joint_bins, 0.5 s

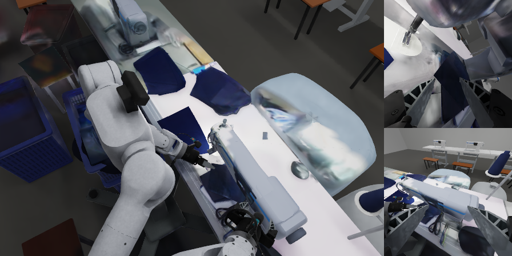R joints 14 57 -9 -128 54 32 50, 250 -400 347, 75 31 -59, 38 -92 0, 82. L joints 103 -67 -42 -99 -68 4 11, 288 -95 33, 59 -65 -47, -8 -63 77, 51. Camera -29 -472 1180, 26 45 -85, 87 -49 0

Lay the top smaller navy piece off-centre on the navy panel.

128 128 128 128 128 128 128 253 127 126 126 125 123 129 127 156
